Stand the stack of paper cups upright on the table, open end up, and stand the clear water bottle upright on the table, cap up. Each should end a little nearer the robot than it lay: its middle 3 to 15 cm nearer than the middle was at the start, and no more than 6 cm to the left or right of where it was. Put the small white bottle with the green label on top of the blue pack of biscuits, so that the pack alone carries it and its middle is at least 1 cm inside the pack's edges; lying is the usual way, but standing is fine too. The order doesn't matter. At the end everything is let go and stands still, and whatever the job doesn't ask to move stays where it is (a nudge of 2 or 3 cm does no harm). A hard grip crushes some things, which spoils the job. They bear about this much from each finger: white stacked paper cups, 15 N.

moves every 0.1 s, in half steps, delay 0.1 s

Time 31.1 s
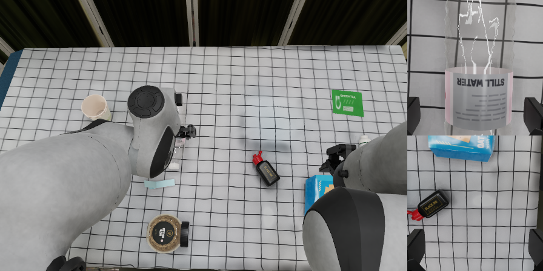C570 R557637271498600500493500400085e550554152 L477703324504599514600496499085e451561238

L514518508
L512518507
L512514507
L512512507
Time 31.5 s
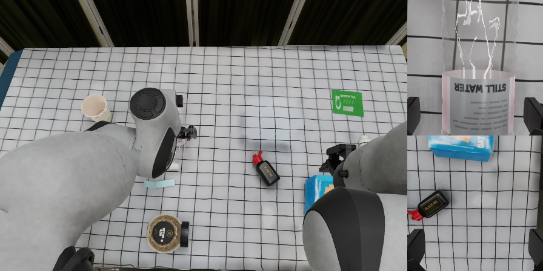C570 R557637271498600500493500400085e550554152 L477706324504599514600496499085e452563240

L512510507
L513506506
L511504505
L511502505
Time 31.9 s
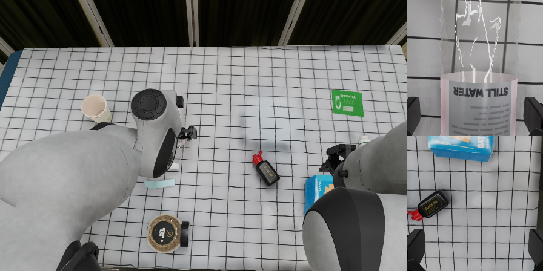C570 R557637271498600500493500400085e550554152 L477707324504599514600496499085e452563241

L511500505
L511500505
L511500505
L510500504
L505500503
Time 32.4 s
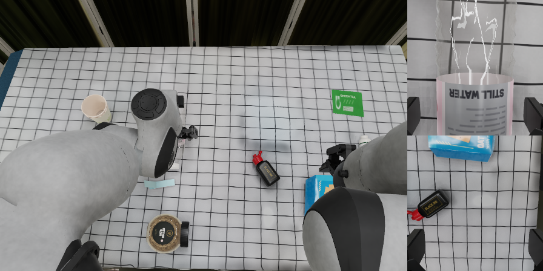C570 R557637271498600500493500400085e550554152 L478707325505599514600495499085e452564242

hold
hold
hold
hold
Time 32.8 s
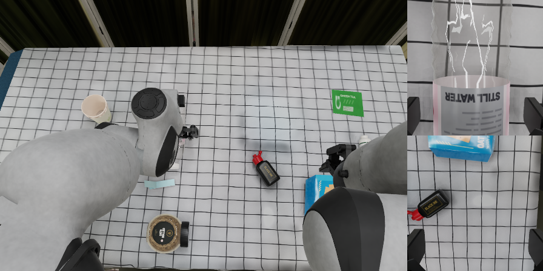C570 R557637271498600500493500400085e550554152 L478707325506599514600494498085e452564242

hold
L501500498499500502460
L501500498499500502460
L499500497499500502460
L499500497499500502460
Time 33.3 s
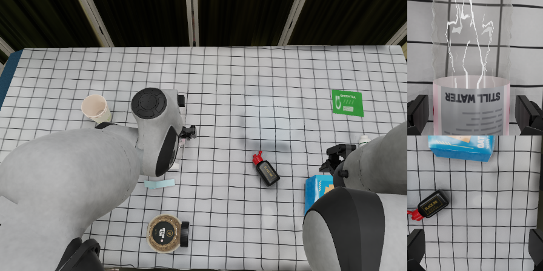C570 R557637271498600500493500400085e550554152 L478707325506599514600494498066e452564242

L499500497499500502460
L499500497499500502460
L499500497499500502460
L499500497499500502460
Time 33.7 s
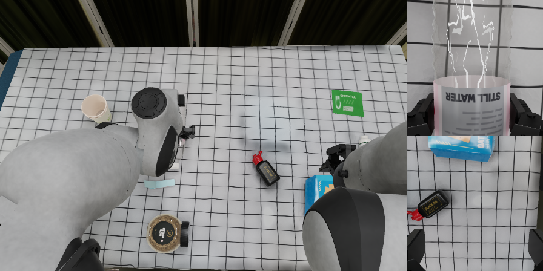C570 R557637271498600500493500400085e550554152 L479707325506599514600494498054e452564242

hold
L499500497
hold
hold
